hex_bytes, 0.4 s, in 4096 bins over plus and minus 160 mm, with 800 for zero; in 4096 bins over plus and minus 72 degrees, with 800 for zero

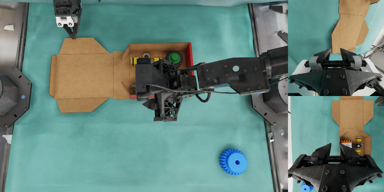R 20 540 115, -53 85 -1, -2 1 100, 30. L -222 614 359, 1 88 -47, 6 -47 -88, 37. Camera 680, 2 98 21, 100 -2 0

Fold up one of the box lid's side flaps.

7FE8038048008008008B58297959098018007FC702
